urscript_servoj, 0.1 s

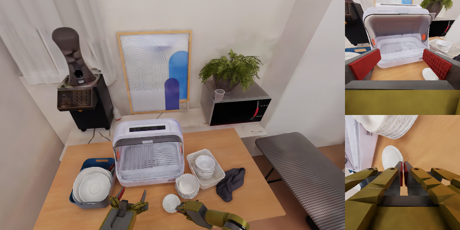R joints -106 93 -147 100 -18 -55 -85, 353 -35 53, 39 48 -79, -49 -62 -62, 3. L joints -38 -103 134 -109 116 27 -83, 370 156 213, 93 -14 -35, -15 -99 1, 83. Torso joints 375. Base. Camera 58 0 898, 76 0 -66, 0 -100 0
servoj([-1.8498, 1.6148, -2.5707, 1.7441, -0.3176, -0.9644, -1.4872]) # right
rq_move(247) # right
servoj([-0.6663, -1.7911, 2.3310, -1.8953, 2.0197, 0.4634, -1.4561]) # left
rq_move(0) # left
set_torso([0.375])
set_base([0.000, 0.000, 0.0000])

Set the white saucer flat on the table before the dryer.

servoj([-1.8668, 1.6363, -2.5589, 1.7604, -0.3210, -0.9768, -1.5159]) # right
rq_move(255) # right
set_base([0.000, 0.000, -0.0003])
